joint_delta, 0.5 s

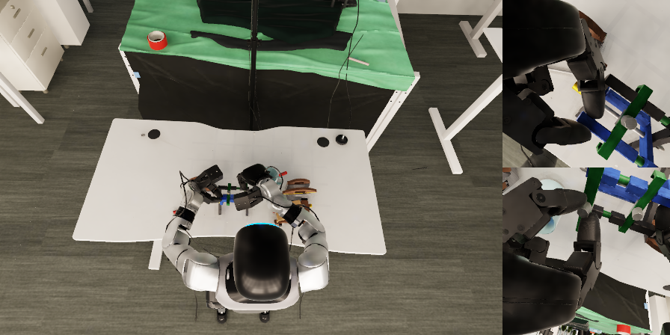R joints -46 -19 46 2 -42 25 31, 328 25 156, -3 13 -99, 72 69 7, 9, tips 4 75 128, 3 93 124, -44 44 62. L joints -34 38 -27 14 3 49 -35, 310 129 112, -39 -63 -67, -86 0 51, 12, tips 18 -72 127, 17 -87 130, -33 -36 59. Camera -133 37 1129, 50 -3 -87, -1 -100 2

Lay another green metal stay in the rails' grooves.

R484571529582475525456491i500500500 L500500500500500500500488t500499500i500500500
